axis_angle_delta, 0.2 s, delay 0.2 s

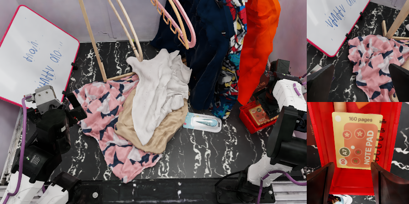R 301 -423 81, 20 -36 -91, -92 -39 -5, 61. L 232 306 251, 92 28 -26, 32 -94 12, 91. Camera -173 8 957, 51 0 -86, -2 -100 -1

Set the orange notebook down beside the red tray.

right position: 0.2 -0.4 -1.4; rotation: -0.84 -0.12 -0.53 1.8; gripper: 6.0
left position: 0.0 0.0 0.0
